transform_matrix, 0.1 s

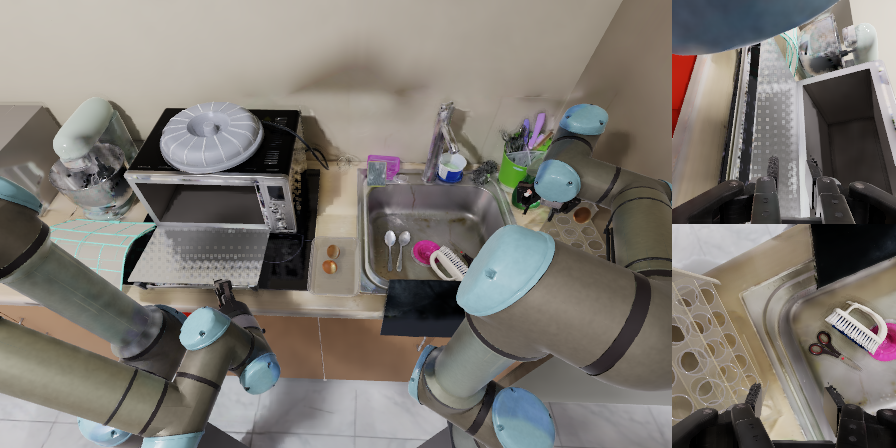R 493 -561 391, 8 -17 -98, 40 91 -12, 54. L 288 263 308, 76 53 -37, 43 0 90, 24. Camera -126 -48 1101, 62 2 -78, 3 -100 0
right matrix: -0.912 0.402 0.081 0.493 0.385 0.908 -0.166 -0.561 -0.140 -0.121 -0.983 0.391; gripper: 0.054
left matrix: -0.478 0.435 0.763 0.288 0.848 0.000 0.531 0.263 0.230 0.901 -0.368 0.308; gripper: 0.024

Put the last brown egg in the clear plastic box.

right matrix: -0.901 0.427 0.074 0.507 0.411 0.896 -0.168 -0.634 -0.138 -0.121 -0.983 0.403
left matrix: -0.478 0.434 0.763 0.288 0.848 0.000 0.531 0.263 0.230 0.901 -0.368 0.308; gripper: 0.025
